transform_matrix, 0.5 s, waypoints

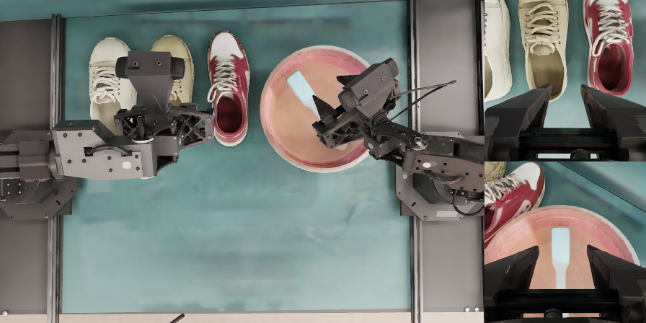R 158 -171 195, 61 44 -65, 60 -80 2, 52. L 113 110 215, 43 -1 -90, 1 -100 2, 30. Camera 4 -9 854, 3 0 -100, 0 -100 0
right matrix: 0.510 0.603 0.614 0.158 0.409 -0.798 0.443 -0.171 0.757 0.025 -0.653 0.195; gripper: 0.052
left matrix: 0.903 0.008 0.429 0.113 0.015 -1.000 -0.014 0.110 0.429 0.019 -0.903 0.215; gripper: 0.030

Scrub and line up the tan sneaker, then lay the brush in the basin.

done
